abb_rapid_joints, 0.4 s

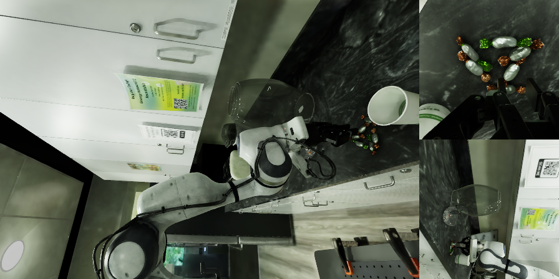R joints 1 19 -19 -141 -22 169 62, 491 -168 48, 12 -20 -97, 85 53 0, 31. Camera 131 -597 552, 54 83 -13, 0 -16 -99
MoveAbsJ [0.8,18.7,-19.2,-141.3,-22.1,169.1,61.5], vmax, fine, tool0;
g_MoveTo 30.9;

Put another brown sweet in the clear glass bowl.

MoveAbsJ [0.3,23.4,-18.9,-140.2,-21.9,172.7,62.0], vmax, fine, tool0;
g_MoveTo 31.2;
